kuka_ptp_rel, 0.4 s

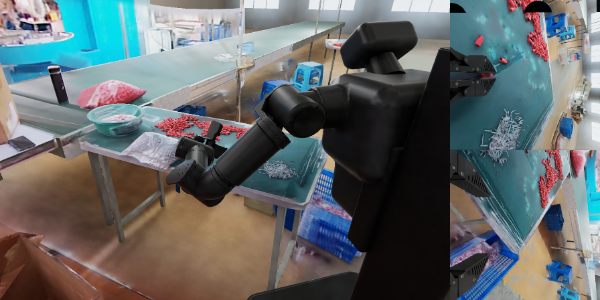R joints 32 -27 -17 -159 -56 63 -27, 364 -222 105, 78 15 -61, 18 -98 -1, 108. L joints -6 47 -9 -94 22 19 -52, 491 229 19, 44 -72 -54, -85 -53 0, 10. Camera -545 532 635, 85 -21 -47, -23 -97 1

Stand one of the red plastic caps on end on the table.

L: PTP_REL {A1 -5.89, A2 3.37, A3 -2.72, A4 -3.57, A5 -1.11, A6 8.02, A7 -4.35}
L: GRIP(0.0)
